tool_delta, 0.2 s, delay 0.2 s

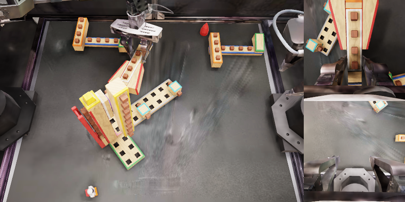R 283 436 245, -33 94 0, -1 0 100, 54. L -43 640 443, 3 94 -33, -92 15 36, 31. Camera 729, 0 91 41, 100 0 0

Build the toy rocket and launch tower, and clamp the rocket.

R498500505500498501501 L483507508469495563469
